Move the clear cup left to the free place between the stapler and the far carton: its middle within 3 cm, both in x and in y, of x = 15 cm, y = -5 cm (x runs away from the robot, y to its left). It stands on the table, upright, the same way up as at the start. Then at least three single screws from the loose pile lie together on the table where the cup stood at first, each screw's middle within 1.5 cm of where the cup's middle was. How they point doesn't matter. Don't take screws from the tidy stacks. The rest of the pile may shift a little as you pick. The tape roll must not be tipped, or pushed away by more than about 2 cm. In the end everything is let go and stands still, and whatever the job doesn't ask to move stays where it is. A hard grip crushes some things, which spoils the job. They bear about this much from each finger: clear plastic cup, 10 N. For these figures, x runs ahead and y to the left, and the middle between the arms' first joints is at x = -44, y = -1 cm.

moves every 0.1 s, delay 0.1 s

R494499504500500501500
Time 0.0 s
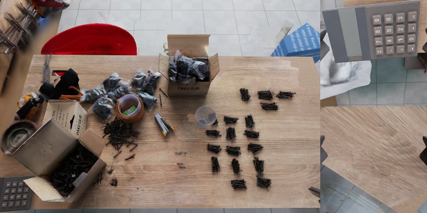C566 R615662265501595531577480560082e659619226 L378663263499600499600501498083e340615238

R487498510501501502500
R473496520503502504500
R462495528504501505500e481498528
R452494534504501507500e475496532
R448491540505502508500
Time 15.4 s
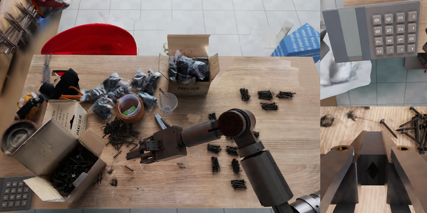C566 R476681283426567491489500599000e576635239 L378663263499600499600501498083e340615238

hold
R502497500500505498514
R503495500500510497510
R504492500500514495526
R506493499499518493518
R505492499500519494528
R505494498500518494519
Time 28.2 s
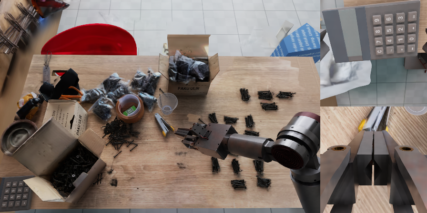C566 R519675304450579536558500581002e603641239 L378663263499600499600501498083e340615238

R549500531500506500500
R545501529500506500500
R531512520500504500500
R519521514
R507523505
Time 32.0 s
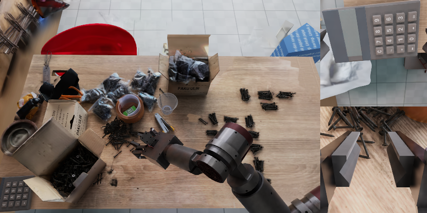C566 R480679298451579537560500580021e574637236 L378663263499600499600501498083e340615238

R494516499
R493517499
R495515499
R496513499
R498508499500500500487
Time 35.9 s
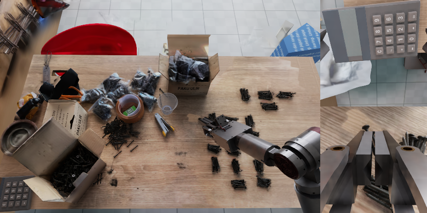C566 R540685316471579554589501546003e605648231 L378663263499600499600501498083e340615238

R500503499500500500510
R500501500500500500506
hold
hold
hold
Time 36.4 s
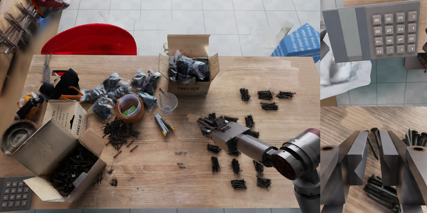C566 R539686316471579554589501546011e605648230 L378663263499600499600501498083e340615238

R500489499
R500478498
R503466494500500500540
R506459490500500500540
R505465491501500500540
R504474493501500500540
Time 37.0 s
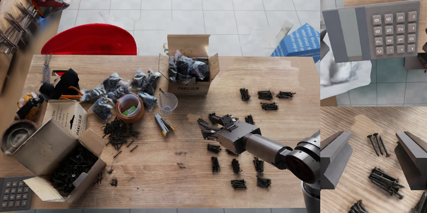C566 R541673312472580553588500547048e604645235 L378663263499600499600501498083e340615238

R502486497500500500529
R501496501500500501514
hold
hold
hold
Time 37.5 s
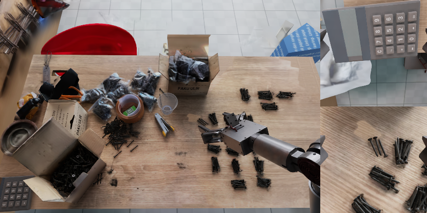C566 R542668311471579554588501547081e604643237 L378663263499600499600501498083e340615238

hold
hold
hold
hold
hold
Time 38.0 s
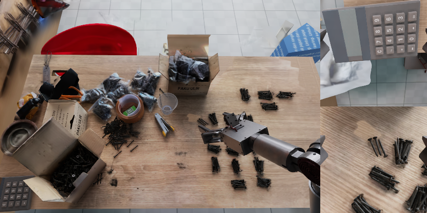C566 R542668311471579554588501547081e604643237 L378663263499600499600501498083e340615238

hold
hold
hold
hold
hold
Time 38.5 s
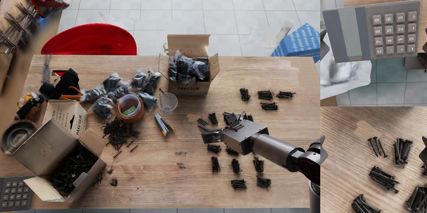C566 R542668311471579554588501547081e604643237 L378663263499600499600501498083e340615238

hold
hold
hold
hold
hold
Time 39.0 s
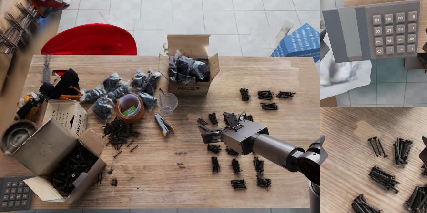C566 R542668311471579554588501547081e604643237 L378663263499600499600501498083e340615238

done
